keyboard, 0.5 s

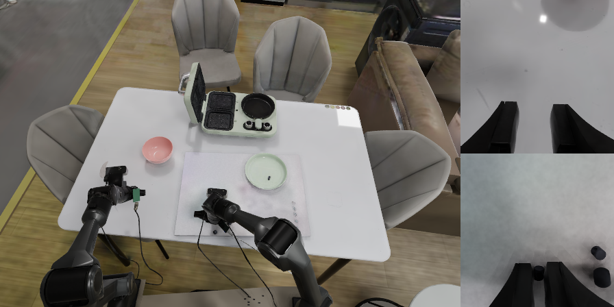R -22 1009 371, 2 99 12, 99 -1 -11, 7. L -338 886 425, -4 88 47, 100 1 8, 23. Camera 1029, 2 83 56, 100 -3 0

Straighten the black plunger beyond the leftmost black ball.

R> d1 r4 x4 L> x1
